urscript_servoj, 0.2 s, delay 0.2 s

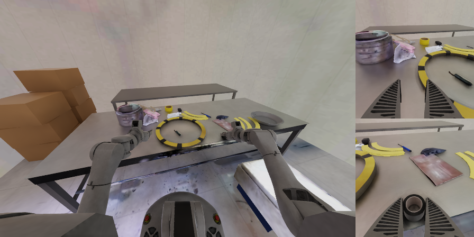R joints -58 -20 8 -97 13 -59 10, 562 -373 25, 79 1 -61, 1 -100 -1, 51. L joints 75 8 -3 -136 -16 68 9, 477 248 129, 89 0 -46, 0 -100 0, 59. Base. Camera -120 23 580, 87 0 -50, 0 -100 -1
servoj([-1.0051, -0.3418, 0.1319, -1.6894, 0.2226, -1.0224, 0.1666]) # right
rq_move(146) # right
servoj([1.3152, 0.1367, -0.0555, -2.3760, -0.2820, 1.1811, 0.1559]) # left
rq_move(129) # left
set_base([0.000, 0.000, 0.0000])

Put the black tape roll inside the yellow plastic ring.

servoj([-0.9944, -0.3392, 0.1281, -1.7089, 0.2191, -1.0669, 0.1570]) # right
rq_move(175) # right
rq_move(127) # left
set_base([0.000, 0.000, -0.0007])
